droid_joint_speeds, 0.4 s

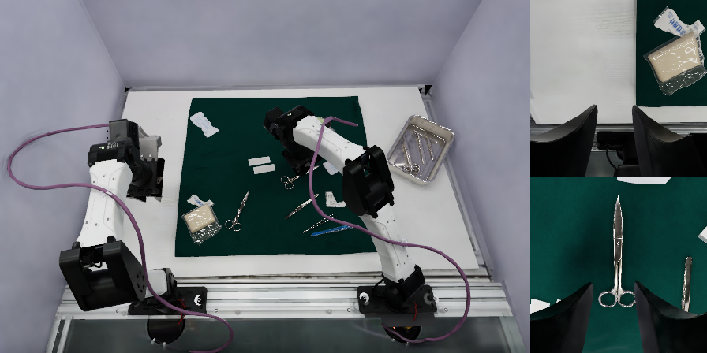R joints 36 135 121 -78 25 97, 387 -65 51, 20 -36 -91, -87 -50 1, 44. L joints 9 76 68 -65 2 9, 242 346 152, 28 0 -96, 0 -100 0, 38. Camera -161 42 963, 49 0 -87, -1 -100 0

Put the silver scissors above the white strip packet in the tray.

[0.00, 0.04, -0.22, 0.26, 0.00, 0.00, 0.47, 0.00, 0.00, 0.00, 0.00, 0.00, 0.00, 0.56]
